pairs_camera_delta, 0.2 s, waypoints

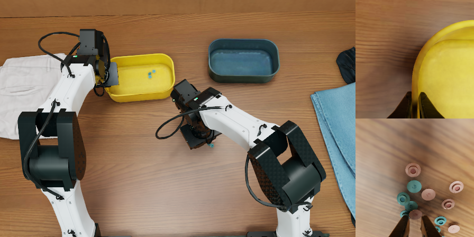R 67 62 924, 3 38 93, 89 -44 15, 10. L -222 -123 960, -4 -3 100, 99 -10 3, 4. Camera 905, 0 -35 -94

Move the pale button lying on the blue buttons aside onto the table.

R: position x=-10 y=-14 z=-24 rotation rx=+3.8 ry=-2.4 rz=+0.9 grip=-10 | L: position x=+0 y=+0 z=+0 grip=-3
